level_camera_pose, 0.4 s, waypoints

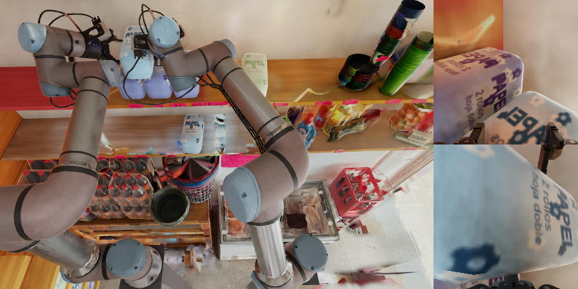R -236 552 812, -32 65 69, -2 -73 68, 0. L -363 547 805, 44 60 67, -2 -74 68, 68. Camera 1096, -1 82 57, 100 1 0
R441638453468565569498427568000 L409637451544560567498426568068

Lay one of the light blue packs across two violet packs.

R440639454467566567498428570000 L410639453545561565498428569068
